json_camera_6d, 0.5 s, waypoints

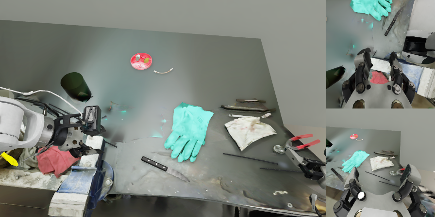R 384 96 521, -16 -67 72, 99 -11 12, 120. L -192 101 588, 62 28 73, 12 89 -44, 49. Camera 738, 0 -51 -86
{"right": {"position": [0.384, 0.096, 0.521], "rotation": [0.002, -0.733, -0.680, 0.987, -0.107, 0.118], "gripper": 0.120}, "left": {"position": [-0.192, 0.101, 0.588], "rotation": [0.776, -0.357, -0.520, 0.118, 0.892, -0.435], "gripper": 0.049}}

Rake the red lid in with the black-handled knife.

{"right": {"position": [0.384, 0.096, 0.521], "rotation": [0.002, -0.733, -0.680, 0.987, -0.107, 0.118], "gripper": 0.120}, "left": {"position": [-0.071, 0.157, 0.675], "rotation": [0.797, 0.024, -0.603, -0.380, 0.796, -0.470], "gripper": 0.044}}
